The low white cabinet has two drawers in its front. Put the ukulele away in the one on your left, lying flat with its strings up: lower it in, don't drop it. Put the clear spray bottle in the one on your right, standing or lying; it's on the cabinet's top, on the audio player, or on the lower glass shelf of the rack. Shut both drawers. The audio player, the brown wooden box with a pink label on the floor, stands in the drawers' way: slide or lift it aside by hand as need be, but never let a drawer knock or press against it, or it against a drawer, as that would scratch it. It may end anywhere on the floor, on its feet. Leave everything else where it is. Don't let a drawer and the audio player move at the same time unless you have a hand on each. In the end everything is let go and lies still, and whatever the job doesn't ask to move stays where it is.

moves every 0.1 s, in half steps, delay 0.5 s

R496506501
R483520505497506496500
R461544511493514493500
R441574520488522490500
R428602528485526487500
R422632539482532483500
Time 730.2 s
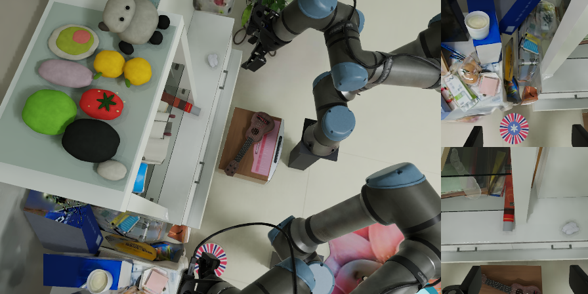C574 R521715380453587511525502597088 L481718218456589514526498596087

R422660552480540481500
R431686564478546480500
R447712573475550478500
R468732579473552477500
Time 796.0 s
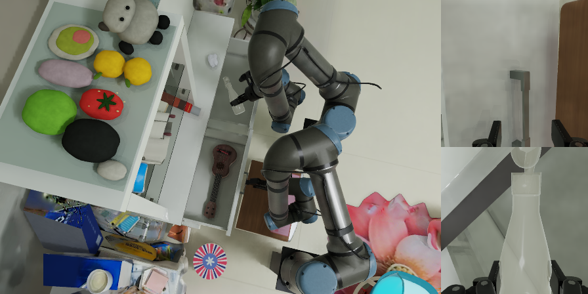C574 R518847399447585504571541557050 L536865302431571517569571483054

R503584528478558468490
R506570523483550473490
R506552519488540478490
R506534511493524487490
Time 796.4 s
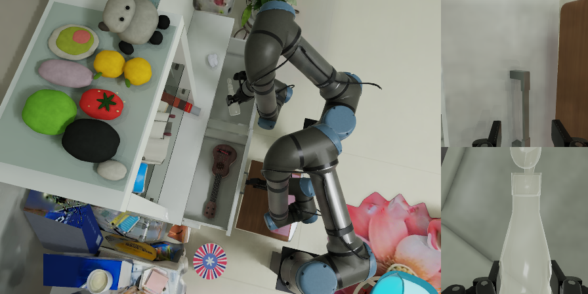C574 R517866404466594501592533521050 L536865302431571517569571483054

R501514506497510493490
R502504500
hold
hold
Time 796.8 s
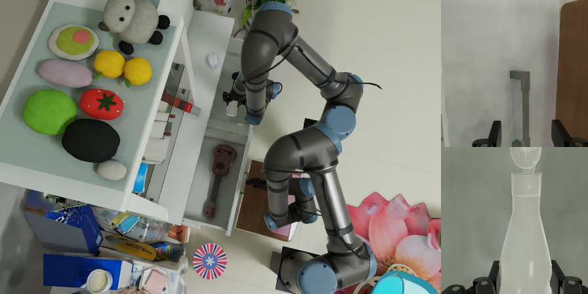C574 R518880409484599496598516484050 L536865302431571517569571483054

hold
hold
hold
R498512502
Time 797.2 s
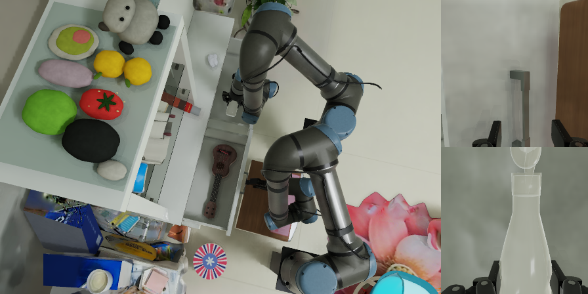C574 R518883410488599495597510477050 L536865302431571517569571483054

R498524500
R500536500
R504530499
R502524500
R502518500
R502516500
R504512499
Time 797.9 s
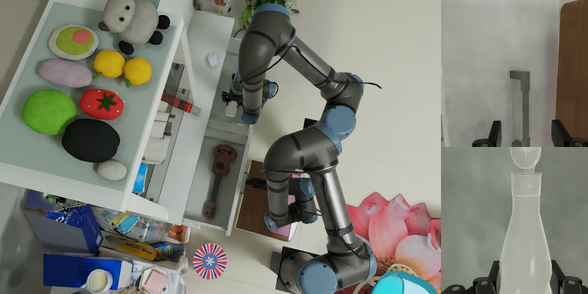C574 R518885411488599495597511477050 L536865302431571517569571483054

R504510499
R504508499500500500516
R504506499500500500516
R504504497500500498516
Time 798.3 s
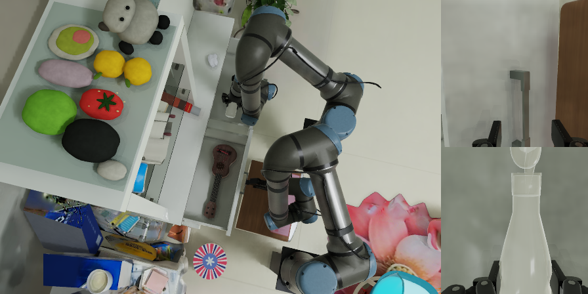C574 R518889411488599495597511477050 L536865302431571517569571483054

R504504497500500498510
R504504499
hold
R502496500
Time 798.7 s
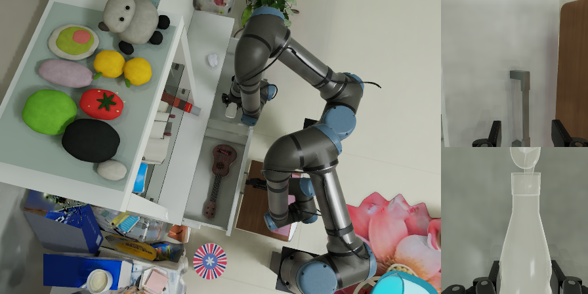C574 R518890411487599495597511477053 L536865302431571517569571483054

R502488500
R500476500
R498468500
R498464500
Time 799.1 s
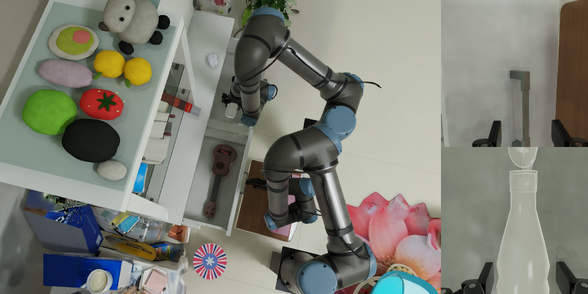C574 R518890410488599495597511477066 L536865302431571517569571483054

R500464500
R498464500
R498464500
R498472500
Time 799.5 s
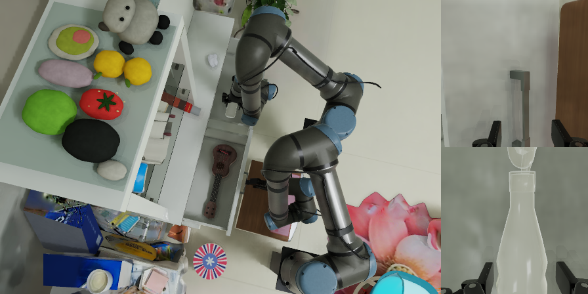C574 R518888410488599495597510477066 L536865302431571517569571483054

R498484500
R500494500
hold
hold
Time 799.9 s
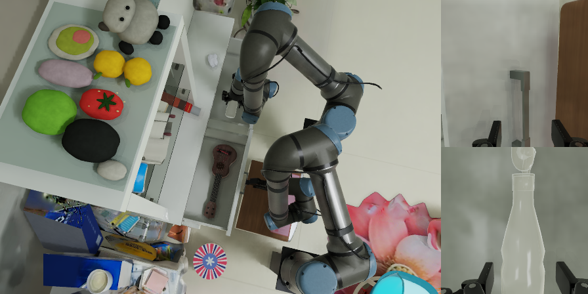C574 R518882410488599495597510477066 L536865302431571517569571483054

hold
hold
hold
hold
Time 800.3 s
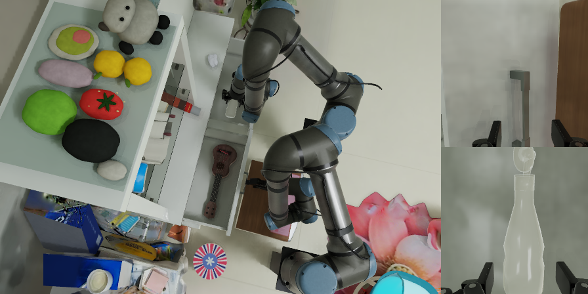C574 R518879410488599495597510477066 L536865302431571517569571483054

hold
R496476519500500510500
R495414570504502534500
R507330631514502562500
R538270666529500578500
R564264655540498572500
R563324608536500550500
R536412550521500523500
R510478512505500505500
hold
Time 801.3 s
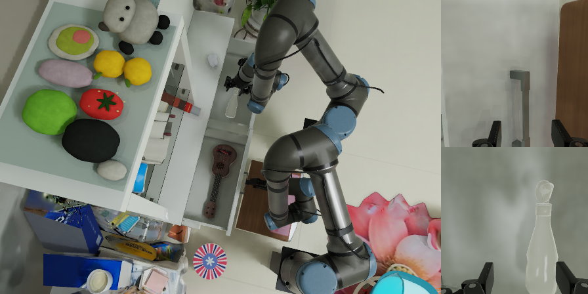C574 R519860425464593500591535477066 L536865302431571517569571483054

hold
hold
hold
R524510497498500502500
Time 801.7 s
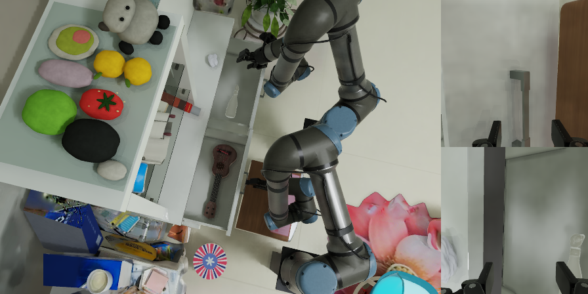C574 R528833442440578516577562487066 L536865302431571517569571483054

R585532486497500507500
R656554464494502511500
R690556437493504516500
R671536424495504517500
R616516437499502515500
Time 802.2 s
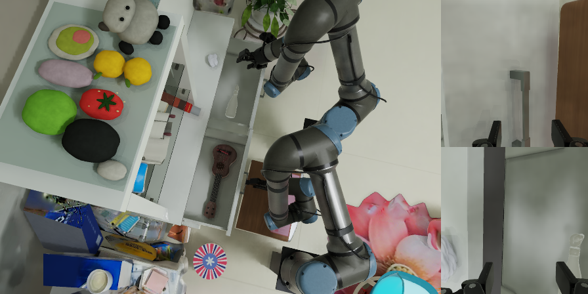C574 R528833442440578516577562487066 L536865302431571517569571483054

R555506467499502506500
R514504489
hold
hold
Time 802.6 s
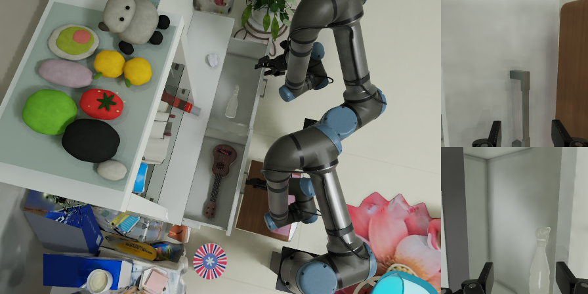C574 R553840435434574514572567484066 L536865302431571517569571483054

hold
hold
R500514500
R501548504
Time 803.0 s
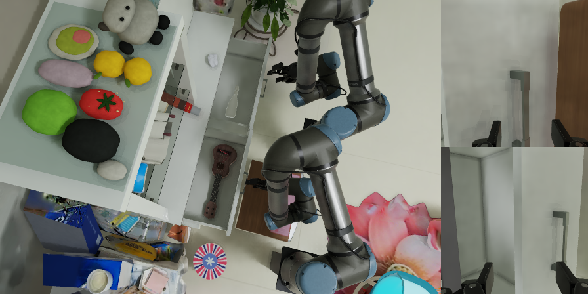C574 R564841430431571515569570483066 L536865302431571517569571483054

R501592504502500502500
R506622497
R510620486
R509586484502502500500
R504542491
R502510498
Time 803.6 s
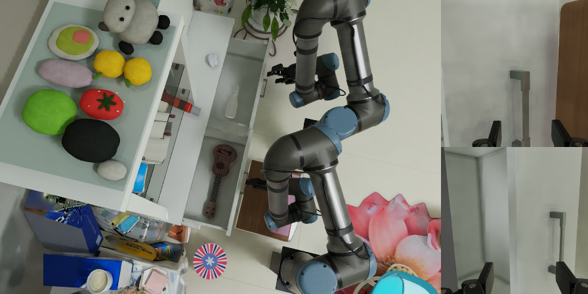C574 R564846430431571515569570483066 L536865302431571517569571483054

hold
hold
hold
R500502500500500500460 L502502500500500500468
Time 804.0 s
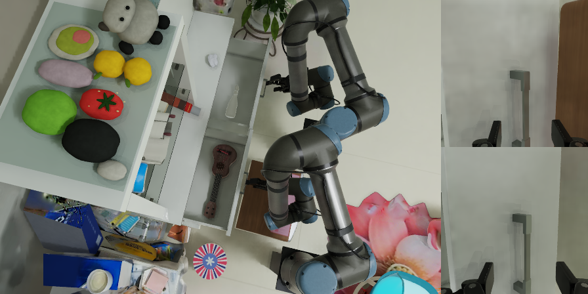C574 R565865428431571516569571483066 L536865302431571517569571483054

R500506500500500500460 L504506501500500500468
R498508500500500500460 L504504501500500500468
R496508501500500500475 L502504502500500500483
R494506501500500500492 L498502500
R494506501 L496504501
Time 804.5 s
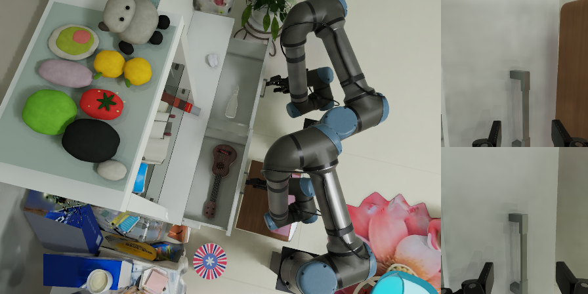C574 R565865428431571517569571483065 L536865302431571517569571483054

R488512502 L488512502
R484518503 L483520505
R480522504 L477524506
R486516503 L485516505
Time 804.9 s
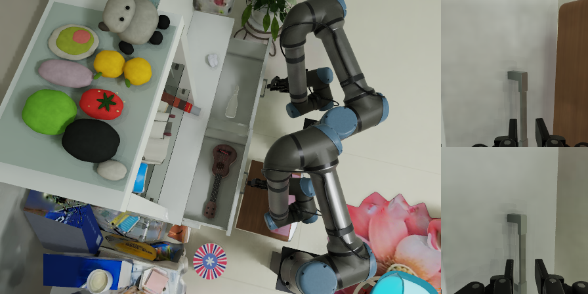C574 R565866428431571517569571483024 L536866302431571517569571483021

R488512502 L486514503
R488512502 L490512502
R490512502 L488512502
R492510502 L493508503
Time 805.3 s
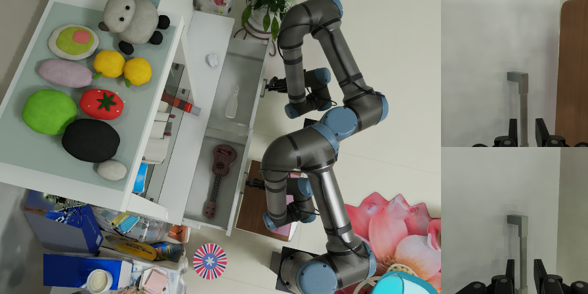C574 R563868428431571517569571483023 L534868303431571517569571483021

R496506501500500500477 L496504503500500500478
R498504500500500500477 L498502500500500500478
R500502500500500500478 L500500500500500500478
R500502498500500500491 L502502500500500498491
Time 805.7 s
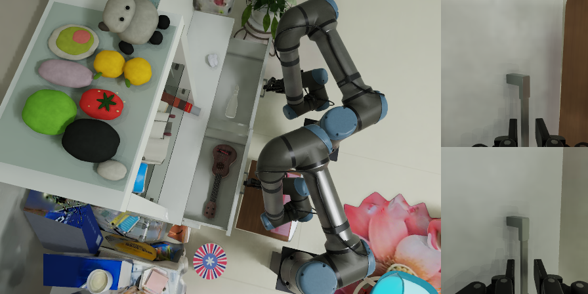C574 R560871429431571517569571483023 L532871303431571517569571483021

R500502498500500500491 L502502500500500498491
R500502500500500500491 L502502500500500498491
R496502501 L496502501
R490502502 L492502502
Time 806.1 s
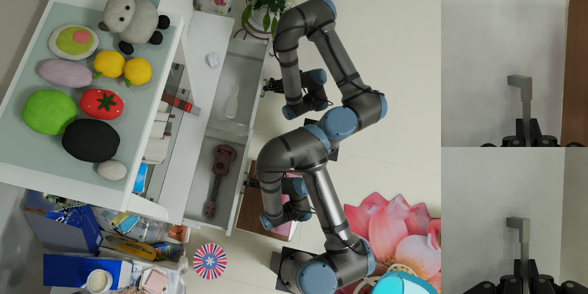C574 R560871429431570517568571483009 L531871304431570517568571484009

R482502503 L482502503
R476502505 L476502505
R471502506 L471502508
R469502506 L469502508
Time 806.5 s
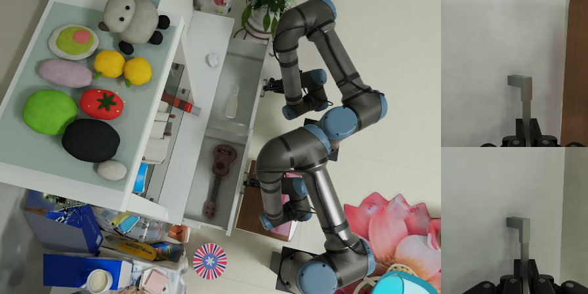C574 R560871429431570517568571484009 L531871304431571517569571484009

R469502506 L469502508
R469502506 L469502508
R469502506 L469502508
R467502506 L467502508
